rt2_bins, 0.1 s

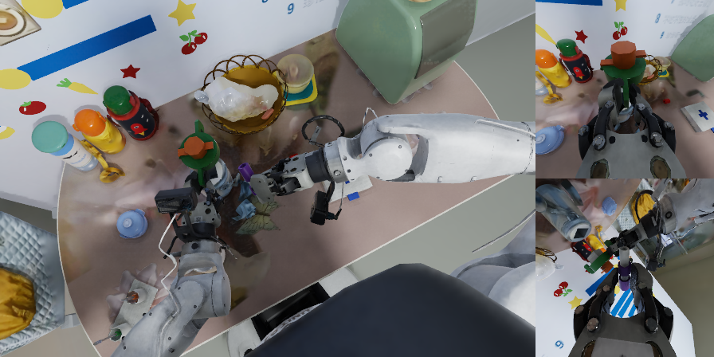R 351 -84 297, 34 84 -42, -54 54 65, 20. L 444 2 234, 87 -46 -20, -44 -89 12, 8. Camera 213 -20 914, 22 -14 -97, -54 -84 0

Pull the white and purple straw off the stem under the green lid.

0 128 128 128 128 126 128 255 129 130 124 131 123 134 255
